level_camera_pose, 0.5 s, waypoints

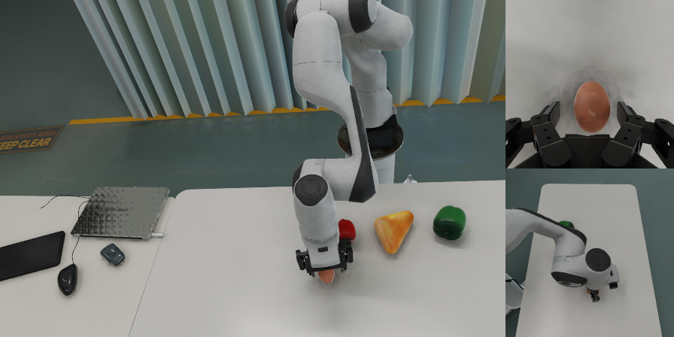R -8 1001 605, 2 100 2, -100 2 -4, 68. Camera 1028, -14 70 70, 98 20 0
R498750401502600502400502496068

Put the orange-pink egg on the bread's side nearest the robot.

R497752401500600500400500495028
